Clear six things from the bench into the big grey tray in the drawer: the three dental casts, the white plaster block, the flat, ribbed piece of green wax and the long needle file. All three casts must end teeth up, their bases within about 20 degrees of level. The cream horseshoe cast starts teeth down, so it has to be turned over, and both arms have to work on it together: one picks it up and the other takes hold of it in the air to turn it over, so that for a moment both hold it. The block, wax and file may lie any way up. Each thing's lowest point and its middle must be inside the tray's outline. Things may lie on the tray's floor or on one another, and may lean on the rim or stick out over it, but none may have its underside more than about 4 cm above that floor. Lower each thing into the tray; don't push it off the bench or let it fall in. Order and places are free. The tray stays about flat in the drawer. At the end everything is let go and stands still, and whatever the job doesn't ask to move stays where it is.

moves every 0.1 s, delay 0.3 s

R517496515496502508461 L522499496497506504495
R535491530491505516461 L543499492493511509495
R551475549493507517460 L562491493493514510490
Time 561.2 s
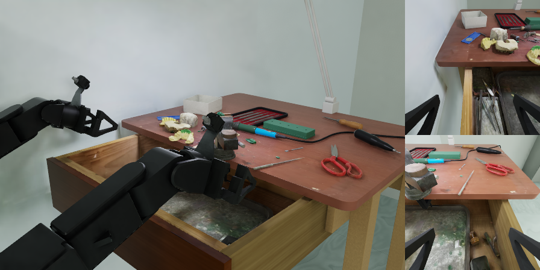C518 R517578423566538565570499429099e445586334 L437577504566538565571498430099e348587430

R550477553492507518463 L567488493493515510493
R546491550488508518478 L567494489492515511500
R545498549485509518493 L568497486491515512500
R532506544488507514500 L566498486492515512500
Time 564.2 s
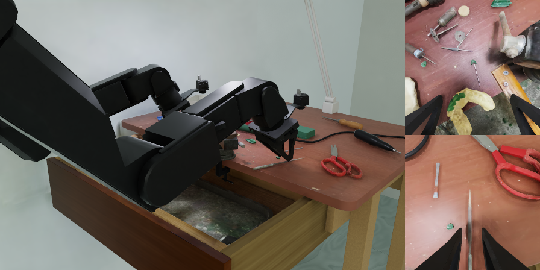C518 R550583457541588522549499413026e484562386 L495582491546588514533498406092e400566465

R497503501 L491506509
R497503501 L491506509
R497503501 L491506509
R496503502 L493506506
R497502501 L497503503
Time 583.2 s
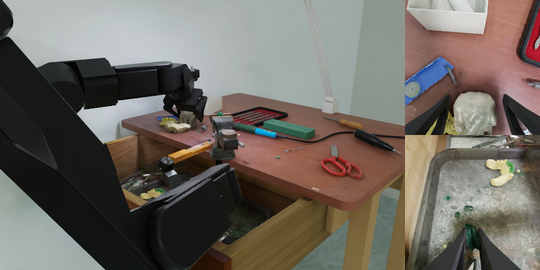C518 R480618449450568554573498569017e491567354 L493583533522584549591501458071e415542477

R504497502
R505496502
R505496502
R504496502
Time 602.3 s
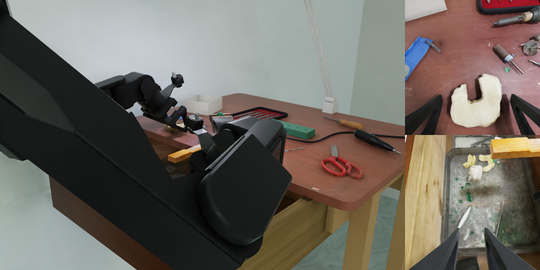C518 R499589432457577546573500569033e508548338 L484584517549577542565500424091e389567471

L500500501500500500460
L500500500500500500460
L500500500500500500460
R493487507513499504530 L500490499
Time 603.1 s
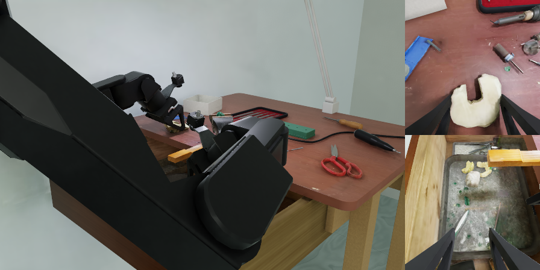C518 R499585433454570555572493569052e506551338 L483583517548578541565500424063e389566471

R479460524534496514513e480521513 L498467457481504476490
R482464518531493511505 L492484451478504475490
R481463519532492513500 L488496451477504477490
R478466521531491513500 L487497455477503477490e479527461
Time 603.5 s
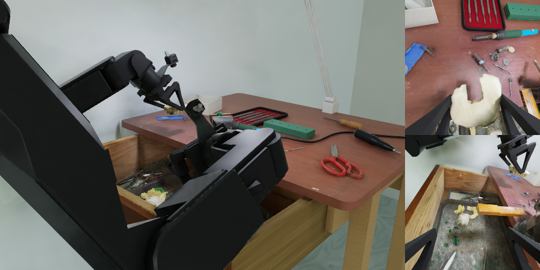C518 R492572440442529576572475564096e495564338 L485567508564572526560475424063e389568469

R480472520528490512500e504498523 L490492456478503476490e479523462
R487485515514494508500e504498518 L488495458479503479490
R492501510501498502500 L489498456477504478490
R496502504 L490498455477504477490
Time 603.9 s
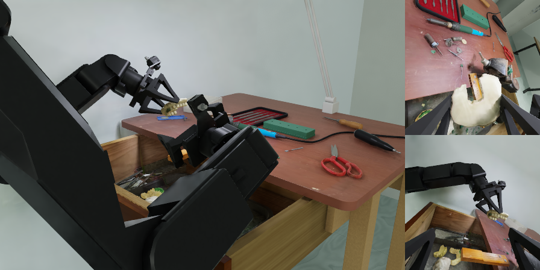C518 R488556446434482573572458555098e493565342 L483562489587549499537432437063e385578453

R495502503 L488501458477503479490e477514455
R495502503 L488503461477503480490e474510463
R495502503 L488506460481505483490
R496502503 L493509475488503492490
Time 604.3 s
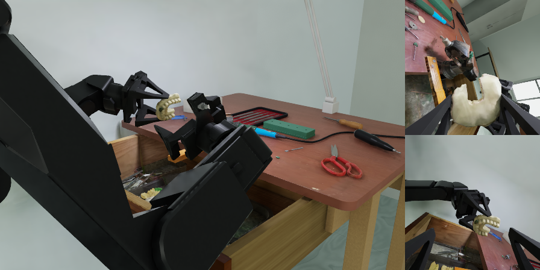C518 R486554448432475569571456554098e495564346 L482557472598511482504407463063e381585435

R496502503 L499510488494501499490e494502489
R498501501 L497507499e492501503
L496507499
L496507499
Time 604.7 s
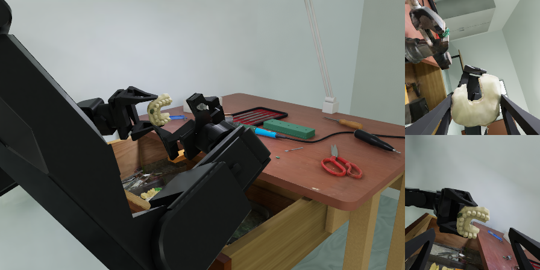C518 R486554449432474569572456554098e494564346 L479556460596485478481403486063e375587422

L497506499
L497504500
L498503499
L499502499
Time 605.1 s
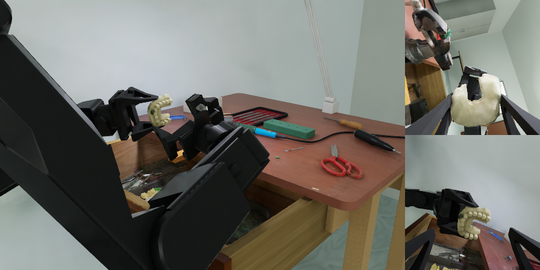C518 R485554449432474569572457555098e494565346 L479557460597485479482403486063e375588423

L499503499
L499503499
L499502499
hold
hold
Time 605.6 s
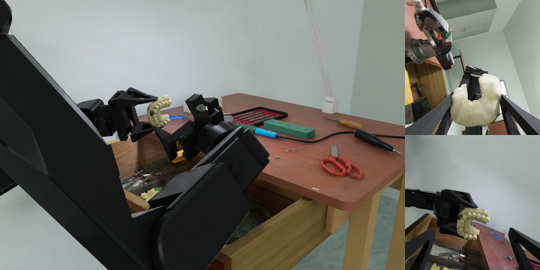C518 R485554449432474569572457555098e494565346 L479557460597486478482403485063e374588423

hold
R491501513
R482502526
R479500528
R483500523
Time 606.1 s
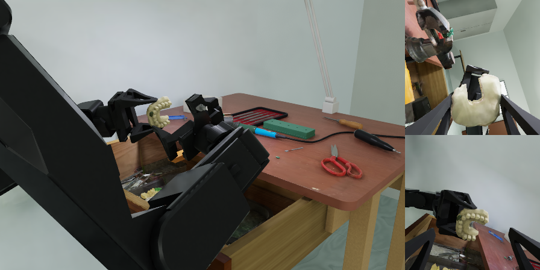C518 R485554450432474569572457554098e494565347 L478558460597486478483403485063e374588423

R493499516
R496500513
R498501508
R500501504
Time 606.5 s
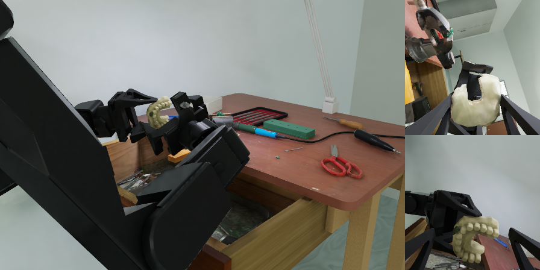C518 R477555458432472568572458555098e490568354 L478558460597486478483403485063e374588423

R503501502
R503500502
R503501502
R503500502
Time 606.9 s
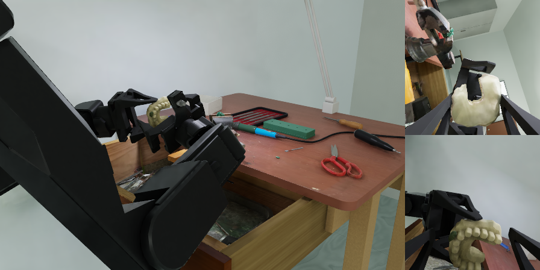C518 R475555460432472568572458555098e489568356 L478558460597486478483403485063e374588423

R502500501
hold
hold
hold
hold
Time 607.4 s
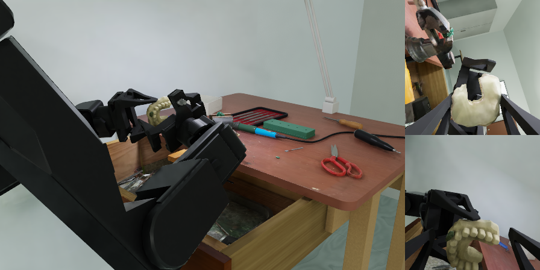C518 R476554461432473568572457555098e490568357 L478558460597486478483403485063e374588423

hold
R501500500500500499460
R501500500500500499460
R501500500500500499460
R500500499500500500460
R500500499500500500460
R500500499500500500460
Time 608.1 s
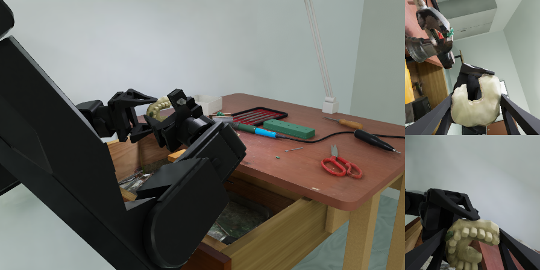C518 R476555461432474569572457555065e490568357 L478558460597486478483403485063e374588423

hold
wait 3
L500500500500500500523
L500500501500500500523
L500500501500500500520
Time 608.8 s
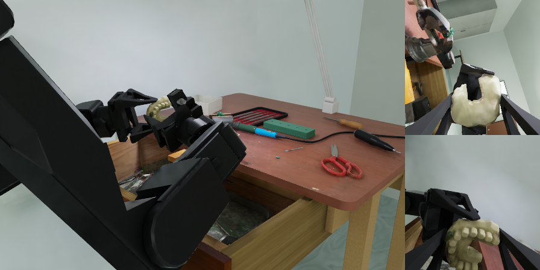C518 R476555461432474568572457555065e490568357 L478558460597486478483403485063e374588423

hold
hold
hold
hold
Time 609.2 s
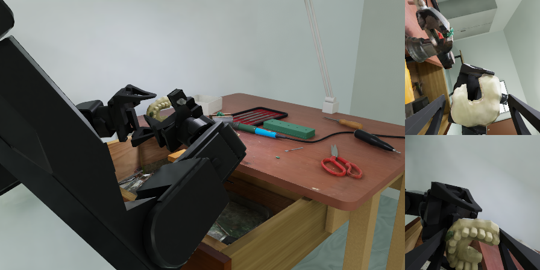C518 R476555461432474568572457555065e490568357 L478558460597486478483403485083e374588423

R508501491 L492499511
R514501483 L483499522
R523516473490504494490 L476492534e477499533
R526528468481506490490 L473483539e476497539
R524536469477508489490 L483482524505499500500
R521541478474509486490 L497481509503499497500
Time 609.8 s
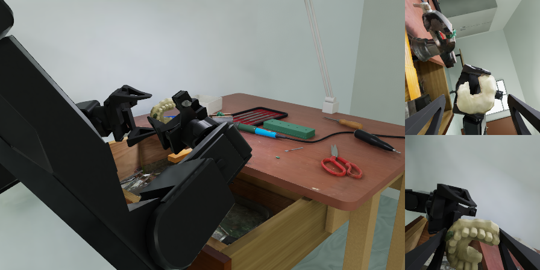C518 R479556458432478570571457556065e491567353 L474559464596486478483402488083e371588426

R515541485473508486490 L503489499
R515541488473508486490e506494492 L504492499e500499508
R517540493473508487490e510490498 L504492499e498498509
R517550490469507486490 L503494498
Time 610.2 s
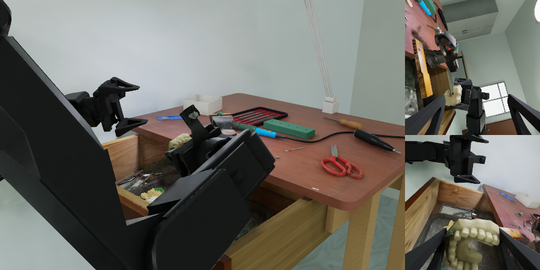C518 R489575447440521577570467563065e493565343 L467556473597488479485402486083e364587435

R518543497470508488490 L502494502
R514541502470507488490e513488524 L501495501
R509542510472505490490e513487533 L500497501
R507546507471503490490 Le494499507
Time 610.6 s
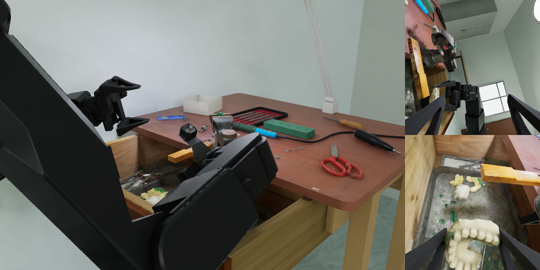C518 R497594441460565565573480566065e496563343 L468555472597487478484402486083e364587436

R502542508481503495490 Le494498508
R493535510492501500490
R494527507496500501490
R495519505
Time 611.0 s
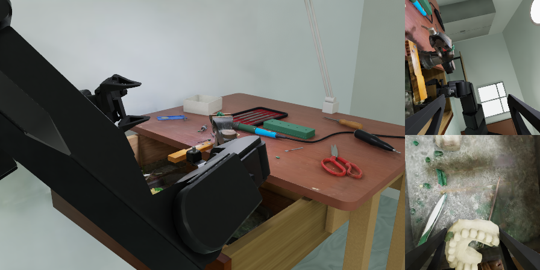C518 R505611440479591535576493564065e500559352 L468554472597486479483402486083e363587437

R495508508
R494501509
R493498510
R494498509
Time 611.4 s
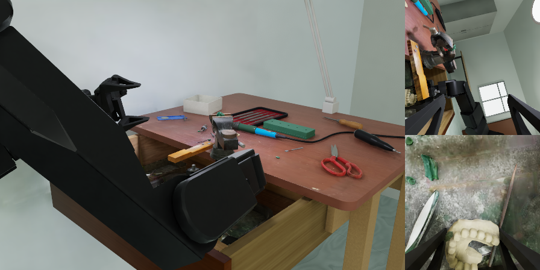C518 R505622440479593530577497564065e499559357 L468554472597487479484402485083e363586438

R493498509
R495499507
R498500503
hold
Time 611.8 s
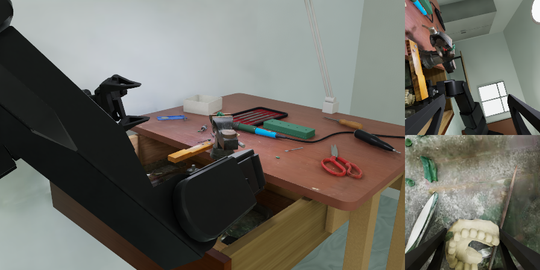C518 R504622441479593530577497564065e499559357 L468554472597487479483402486083e363586438

hold
hold
R500500501500500499518
R500500500500500500518
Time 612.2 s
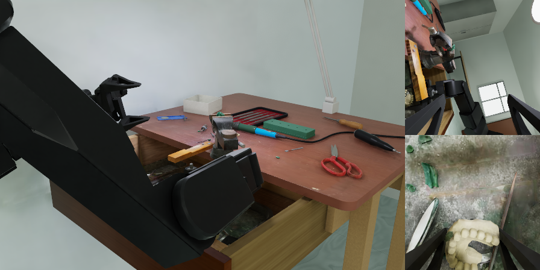C518 R504622442478593530576497564065e499560359 L468554472597486479483402486083e363586438

R498499501501500500516
hold
hold
hold
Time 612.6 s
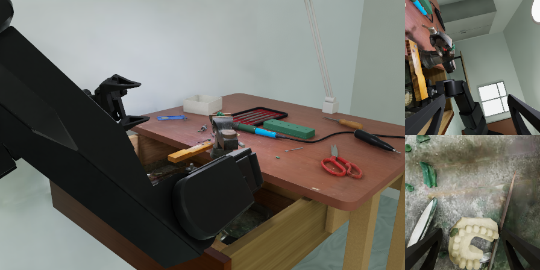C518 R504622442479593530577497564080e499560359 L468554472597487479483402486083e363586438

hold
R500490498
R501481496
R502467492502500502500
R504458487504501503500
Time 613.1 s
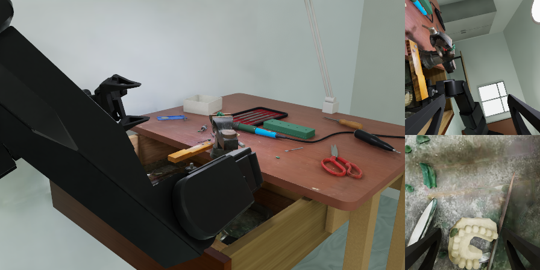C518 R504621443479593530577497564081e499560358 L468554472597487479483402486083e363586438

R506452476507501504500
R503449469509502506500
R502456471508501506500
R498462476508500506500
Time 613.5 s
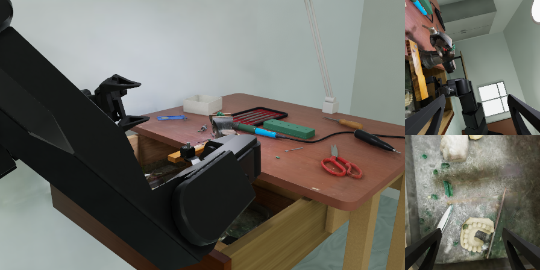C518 R500606442472590534576499565081e499559354 L468554472597487479483402486083e363586438

R501480486504500503500
R504496489e505492488
R505502494e504494494
R508503492498501498500
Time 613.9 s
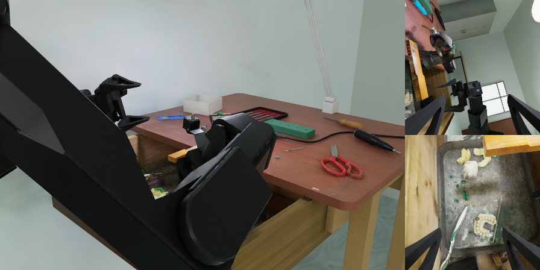C518 R498589434463581545576499565081e502556342 L468554472597487479483402486083e363586438

R508502493498502498500
R508502494498502498500
R505500495
R502500498
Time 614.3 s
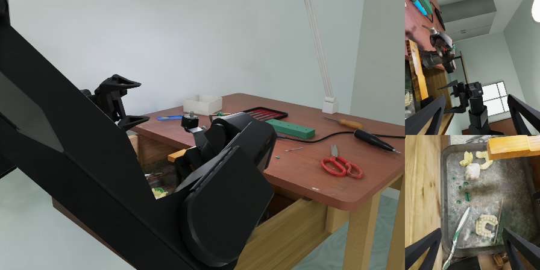C518 R498589434462581545576500565081e503555340 L468554472597487479483402486083e363586438

hold
hold
hold
hold
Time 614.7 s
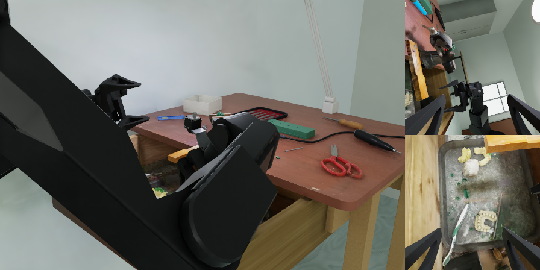C518 R499589432463582545577499564081e503555339 L468554472597487479483402486083e363586438

hold
hold
hold
hold
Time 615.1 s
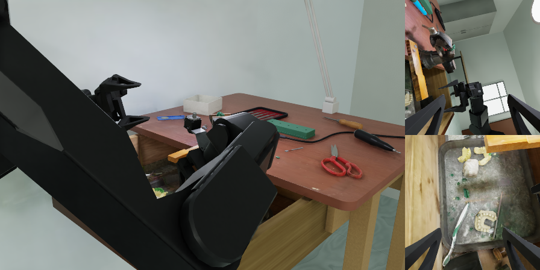C518 R499589432464582545577499564081e503555339 L468554472597487479483402486083e363586438

hold
hold
hold
hold
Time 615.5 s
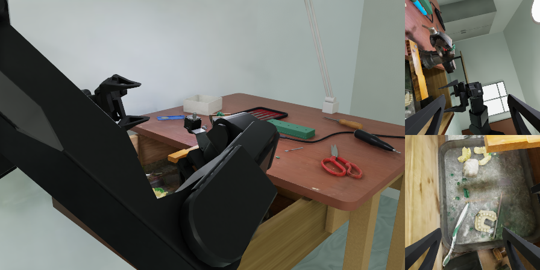C518 R499589432464582545577499564081e503555339 L468554472597487479483402486083e363586438

hold
hold
hold
hold
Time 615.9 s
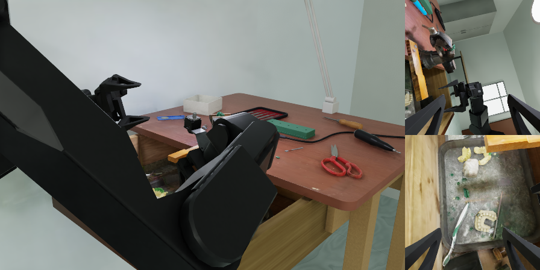C518 R499589432464582544577499564081e503555339 L468554472597487479483402486083e363586438

done
